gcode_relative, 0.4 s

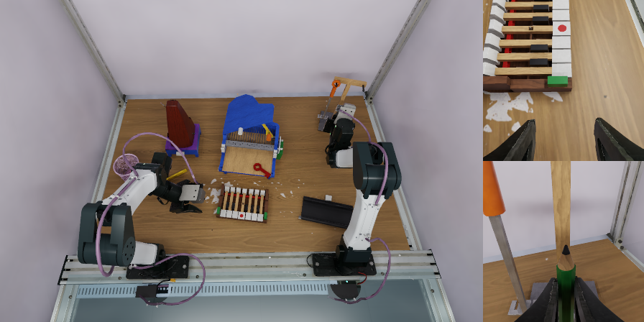R 544 -365 124, 95 -28 -15, -29 -96 -1, 11. L 189 169 87, -10 -70 -71, -99 14 1, 43. Camera -146 26 968, 50 0 -87, -1 -100 -1

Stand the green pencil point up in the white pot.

T1 G91 G1 X0.1 Y-1.0 Z-5.8 A0.0 B0.0 C0.0 S0.0
T2 G91 G1 X0.0 Y0.0 Z0.0 A0.0 B0.0 C0.0 S43.4
